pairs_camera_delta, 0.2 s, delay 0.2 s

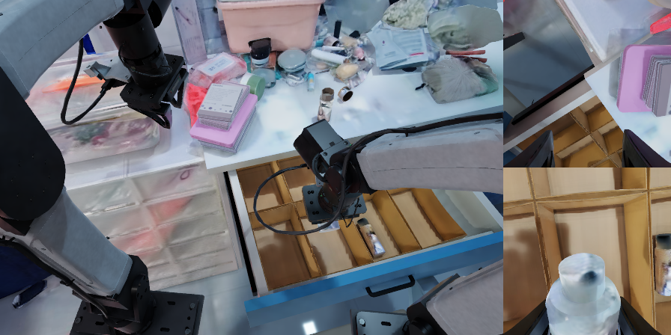R 150 88 631, 5 37 93, 99 -16 1, 40. L -147 -99 557, 7 50 86, 31 -83 46, 46. Camera 567, -5 -59 -80

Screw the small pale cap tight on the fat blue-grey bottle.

R: position x=+25 y=+59 z=+35 rotation rx=-17.0 ry=-2.9 rz=-4.8 grip=-11 | L: position x=+0 y=-6 z=-6 rotation rx=+0.1 ry=-15.1 rz=-27.6 grip=+1
